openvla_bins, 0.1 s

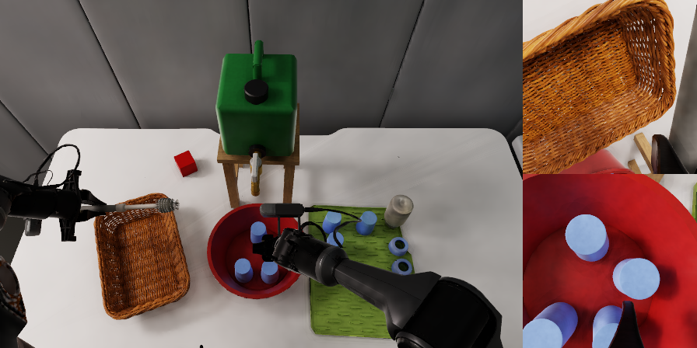R 56 159 830, 2 15 99, 100 -1 -2, 55. L -355 77 824, 42 19 89, -3 -97 23, 14. Camera 896, -2 -54 -84

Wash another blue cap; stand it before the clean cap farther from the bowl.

126 128 128 129 128 128 142 128 128 128 128 128 128 0
